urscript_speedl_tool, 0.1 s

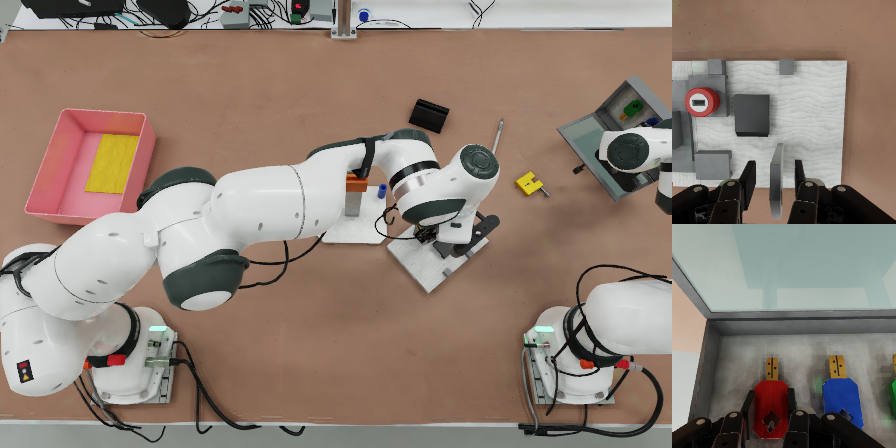R 803 848 527, 73 56 39, -47 0 88, 30. L 235 935 330, -1 100 -1, -77 -1 -63, 36. Camera 1036, 0 93 36, 100 0 0

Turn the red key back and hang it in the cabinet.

speedl(in_tool([-0.004, -0.002, 0.001, 0.00, 0.00, 0.00]), a=5) # right
rq_move(254) # right
speedl(in_tool([-0.004, -0.001, -0.002, 0.00, 0.00, 0.00]), a=5) # left
rq_move(152) # left
